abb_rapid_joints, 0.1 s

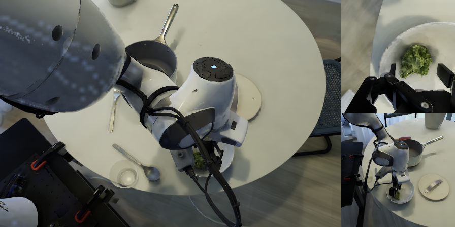R joints -20 24 -8 -128 -14 151 14, 469 -277 44, -9 -15 -98, 49 86 -18, 68. Camera 273 -321 671, 35 30 -89, 65 -76 0
MoveAbsJ [-20.0,24.2,-7.8,-127.7,-13.8,151.4,13.7], vmax, fine, tool0;
g_MoveTo 68.4;

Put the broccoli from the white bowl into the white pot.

MoveAbsJ [-20.1,25.1,-8.0,-127.8,-13.9,152.4,13.9], vmax, fine, tool0;
g_MoveTo 68.1;
